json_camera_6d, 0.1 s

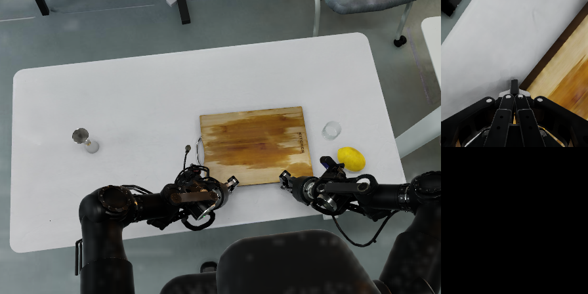R 196 119 1205, -29 2 96, -69 -70 -19, 0. L 23 134 1199, 30 3 95, 72 -67 -21, 0. Camera 1206, 0 -29 -96
{"right": {"position": [0.196, 0.119, 1.205], "rotation": [-0.667, 0.712, -0.220, -0.685, -0.702, -0.194], "gripper": 0.000}, "left": {"position": [0.023, 0.134, 1.199], "rotation": [-0.629, -0.744, 0.225, 0.715, -0.667, -0.208], "gripper": 0.000}}

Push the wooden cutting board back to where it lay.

{"right": {"position": [0.194, 0.085, 1.213], "rotation": [-0.731, 0.654, -0.197, -0.628, -0.756, -0.184], "gripper": 0.000}, "left": {"position": [0.023, 0.105, 1.209], "rotation": [-0.707, -0.678, 0.203, 0.648, -0.735, -0.198], "gripper": 0.000}}
